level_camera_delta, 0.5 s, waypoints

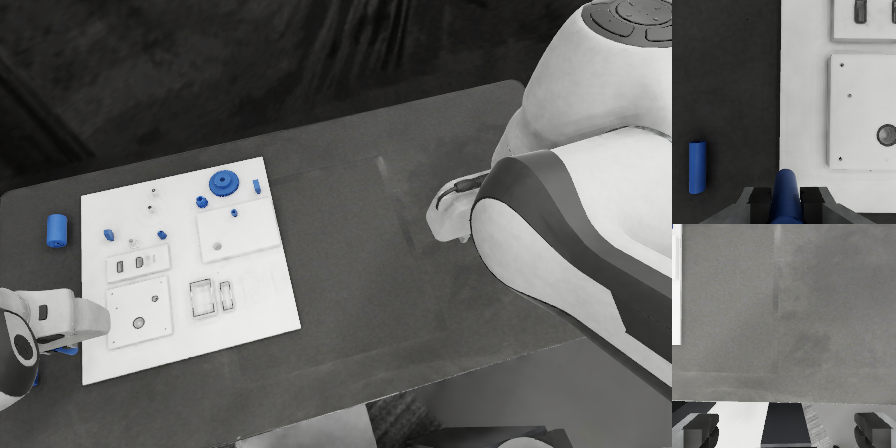R 198 474 228, 2 100 -3, 96 -1 29, 78. L -448 705 123, 0 100 -1, 96 0 27, 15. Camera 790, -1 90 43, 100 1 0

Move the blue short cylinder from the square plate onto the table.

R500500500500500500501 L471519477501502501494
